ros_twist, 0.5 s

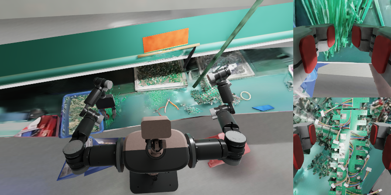R 551 -587 167, 27 -28 -92, -85 -52 -10, 106. L 388 354 19, -29 -3 -96, 9 -100 0, 36. Camera -112 32 1308, 47 -1 -88, -5 -100 -2

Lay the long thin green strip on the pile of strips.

right_twist: {linear: {x: 0.000, y: 0.000, z: 0.000}, angular: {x: 0.00, y: 0.00, z: 0.00}}
right_gripper: {position: 0.106}
left_twist: {linear: {x: 0.015, y: 0.007, z: 0.115}, angular: {x: 0.00, y: -0.22, z: 0.02}}
left_gripper: {position: 0.075}
